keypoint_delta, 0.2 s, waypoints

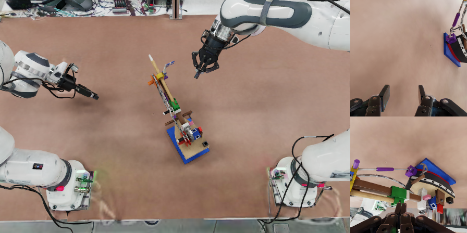R 89 769 465, -43 72 -54, 89 22 -41, 1. L -412 953 455, 74 64 -21, 46 -71 -54, 46. Camera 1042, -1 94 34, 100 1 0

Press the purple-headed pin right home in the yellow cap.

R493511527484481494475479495 L464486500490518505492504507
